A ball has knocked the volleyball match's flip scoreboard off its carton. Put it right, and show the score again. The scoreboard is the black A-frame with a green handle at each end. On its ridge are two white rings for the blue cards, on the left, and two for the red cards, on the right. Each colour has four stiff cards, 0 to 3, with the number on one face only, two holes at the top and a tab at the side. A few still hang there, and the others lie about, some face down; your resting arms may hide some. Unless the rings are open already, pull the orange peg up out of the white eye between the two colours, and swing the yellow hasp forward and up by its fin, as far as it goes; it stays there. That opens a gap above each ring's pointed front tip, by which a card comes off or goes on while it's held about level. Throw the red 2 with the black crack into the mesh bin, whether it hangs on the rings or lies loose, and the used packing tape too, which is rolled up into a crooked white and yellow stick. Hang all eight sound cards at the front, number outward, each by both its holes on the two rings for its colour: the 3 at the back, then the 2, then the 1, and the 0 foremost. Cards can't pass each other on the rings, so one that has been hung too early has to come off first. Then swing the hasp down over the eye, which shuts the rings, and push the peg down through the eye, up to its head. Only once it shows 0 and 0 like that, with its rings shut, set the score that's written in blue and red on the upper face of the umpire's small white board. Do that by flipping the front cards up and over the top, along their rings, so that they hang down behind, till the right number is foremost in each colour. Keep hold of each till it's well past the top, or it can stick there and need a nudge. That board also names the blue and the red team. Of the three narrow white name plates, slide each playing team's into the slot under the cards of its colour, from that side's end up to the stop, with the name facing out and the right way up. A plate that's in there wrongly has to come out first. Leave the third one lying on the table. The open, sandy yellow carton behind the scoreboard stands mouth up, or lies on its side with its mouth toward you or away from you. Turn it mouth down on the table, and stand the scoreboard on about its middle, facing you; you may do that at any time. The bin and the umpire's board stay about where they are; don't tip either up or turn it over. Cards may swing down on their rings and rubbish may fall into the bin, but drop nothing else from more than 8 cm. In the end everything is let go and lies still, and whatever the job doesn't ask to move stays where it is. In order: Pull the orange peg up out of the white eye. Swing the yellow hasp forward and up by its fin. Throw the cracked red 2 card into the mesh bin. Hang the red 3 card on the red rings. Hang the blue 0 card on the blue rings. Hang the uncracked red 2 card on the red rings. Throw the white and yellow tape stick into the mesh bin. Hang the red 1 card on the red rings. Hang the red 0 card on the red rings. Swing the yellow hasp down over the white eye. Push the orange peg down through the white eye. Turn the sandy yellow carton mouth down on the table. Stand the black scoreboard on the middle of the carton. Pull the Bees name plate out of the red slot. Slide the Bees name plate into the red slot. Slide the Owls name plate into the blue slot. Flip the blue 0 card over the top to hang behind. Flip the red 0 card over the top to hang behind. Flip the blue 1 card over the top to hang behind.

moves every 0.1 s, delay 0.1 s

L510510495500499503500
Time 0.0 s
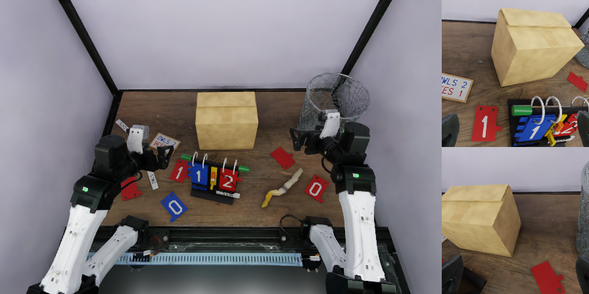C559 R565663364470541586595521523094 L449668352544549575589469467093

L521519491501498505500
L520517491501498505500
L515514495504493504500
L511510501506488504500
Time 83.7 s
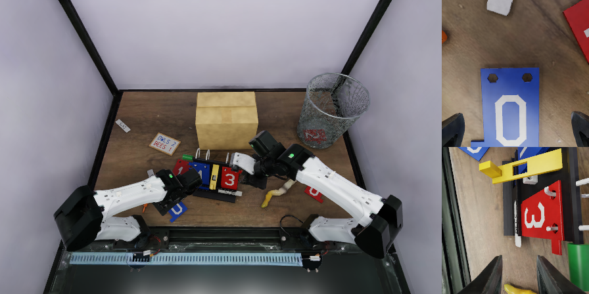C559 R516698336451586513523499597028 L448733330479595524574499567084

L492505497501500504500
L493504498501500504500
L495502500501500503500
L497499502
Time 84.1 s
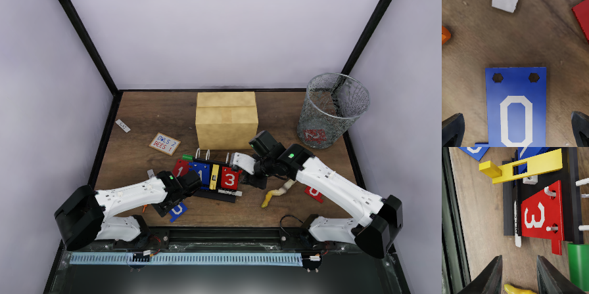C559 R516698336451586513523499597028 L447734328477595523574501567084

L497499502
L498499502
hold
hold
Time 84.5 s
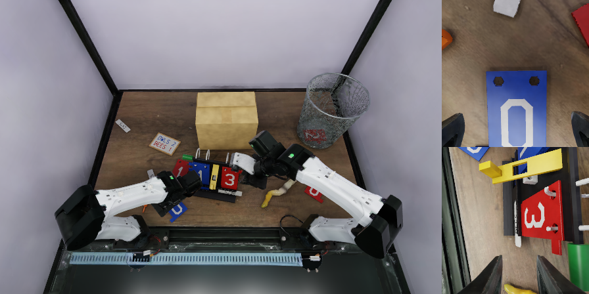C559 R516698336451586513523499597028 L446734329476594525574501567084

hold
L500506499
L500511498
L500511498
L502511499
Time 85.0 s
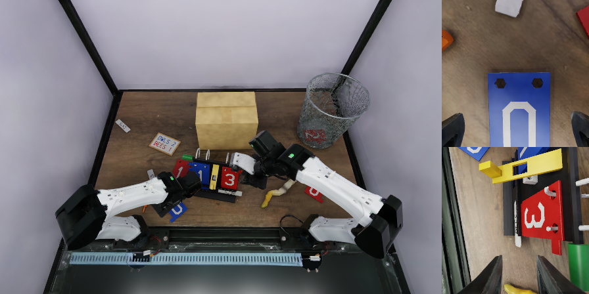C559 R516698336451586513523499597028 L445736328475594524574503567084

L505510501
L505511501
L504510501
L504509501
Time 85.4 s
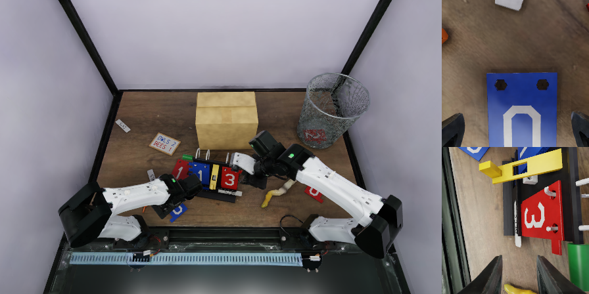C559 R516698336451586513523499597028 L445739328474594524574503567084

L504509501
L504510500
L504508500
L504504501
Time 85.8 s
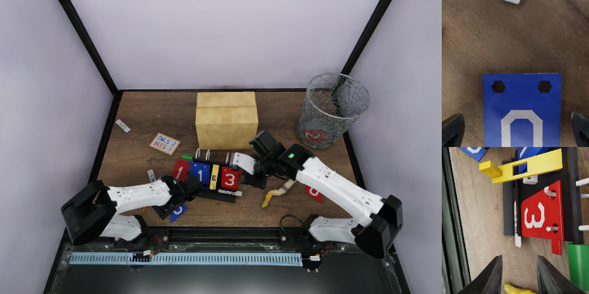C559 R516698336451586513523499597028 L445742328474594524574503567084

L504502501
L503502501
L502501500
L502501500
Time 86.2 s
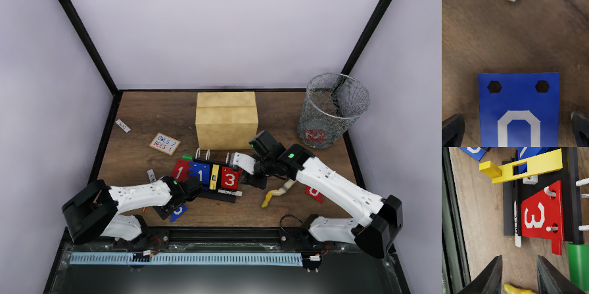C559 R516698336451586513523499597028 L446742328475594525574502567084

hold
L502501500
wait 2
L502502499
L502503499
L502504499
L502505499
L502505499500501499460
L502505499500501499460
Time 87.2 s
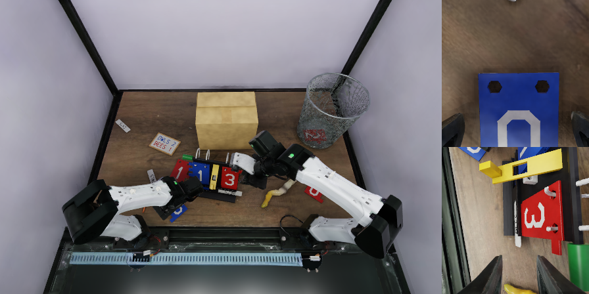C559 R516698336451586513523499597028 L446742329476593526574501567078

L500505497499501500460
L496504494497501501460
L496504494497501501460
L496504494497501501460
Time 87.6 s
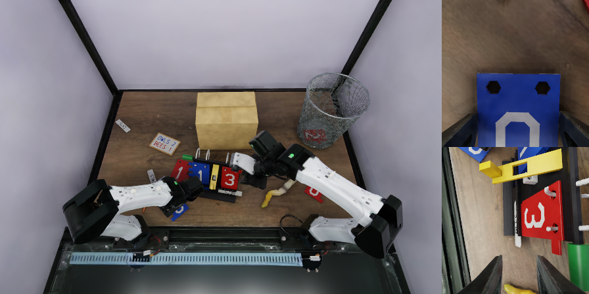C559 R516698336451586513523499597028 L447742330477593527574499567064

L496496494497501501490
L496487494497500501490
L496478494497500501490
L498470495
L501473498
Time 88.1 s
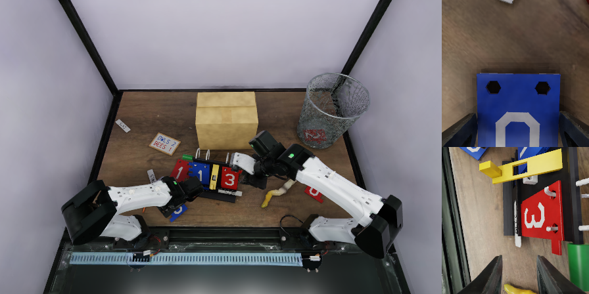C559 R516698336451586513523499597028 L446740329476593527574500567064

L501481498
L498490496
L499492496
L501492498
